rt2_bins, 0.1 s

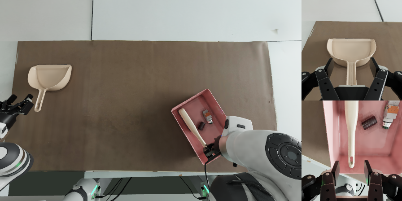R 335 -264 203, -16 -9 -98, 51 -86 -1, 45. L 551 595 171, 84 0 -54, 1 -100 1, 75. Camera 456 -1 756, 12 0 -99, -1 -100 0

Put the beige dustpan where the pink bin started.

1 128 128 128 128 128 128 127 128 128 128 128 128 128 38
